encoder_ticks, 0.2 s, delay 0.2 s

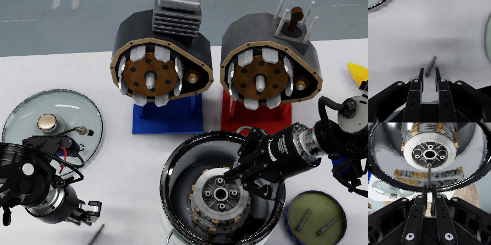R joints 98 -22 -29 76 80 -6 -42, 365 -12 181, -6 63 -78, -99 -10 -1, 10. L joints -67 50 5 -90 42 -44 30, 309 272 72, 1 -18 -98, -7 -98 18, 21. Camera 96 67 902, 46 1 -89, 3 -100 0
3163,1794,1720,2914,2954,1984,1575,10,1280,2620,2107,1019,2531,1548,2384,21

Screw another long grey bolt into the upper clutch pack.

3165,1795,1713,2914,2959,1988,1575,0,1216,2566,2198,1023,2656,1515,2323,22
